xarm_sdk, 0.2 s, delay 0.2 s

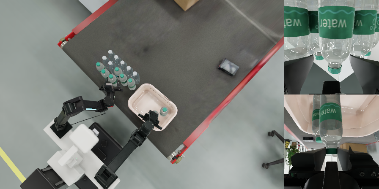R 515 -186 248, 81 18 -56, -22 98 1, 27. L 487 211 171, 75 67 -4, -67 74 -4, 68. Camera 345 -237 1488, 16 16 -97, 71 -71 0
right.set_servo_cartesian([514.6, -185.8, 248.4, 179.2, 56.1, -168.1])
right.set_gripper_position(273)
left.set_servo_cartesian([487.3, 210.9, 170.7, -132.2, 86.9, -90.4])
left.set_gripper_position(685)

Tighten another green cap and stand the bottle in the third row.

right.set_servo_cartesian([513.4, -141.3, 331.2, 180.2, 58.9, -160.4])
right.set_gripper_position(0)
left.set_servo_cartesian([468.2, 175.1, 211.6, -162.6, 87.1, -134.7])
left.set_gripper_position(686)
